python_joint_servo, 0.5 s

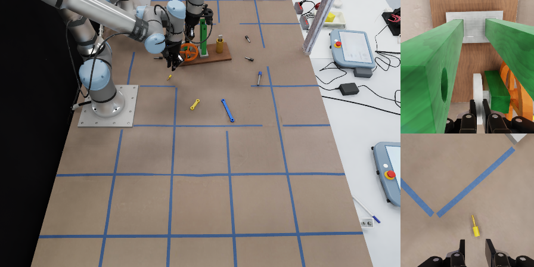R joints 101 -96 134 -119 -91 -217, 292 -188 75, -15 -5 -99, -72 69 7, 28. L joints -121 -108 -102 -70 83 -39, 369 -41 109, -21 -3 -98, 15 -99 0, 11. Camera 426 -1138 1018, 0 51 -86, 100 -1 0
right.servo_j([1.759, -1.668, 2.344, -2.084, -1.597, -3.789])
right.gripper.move(0.028)
left.servo_j([-2.110, -1.892, -1.773, -1.214, 1.442, -0.687])
left.gripper.move(0.011)

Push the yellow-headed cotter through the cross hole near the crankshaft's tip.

right.servo_j([1.861, -1.650, 2.387, -2.201, -1.667, -3.921])
left.gripper.move(0.000)
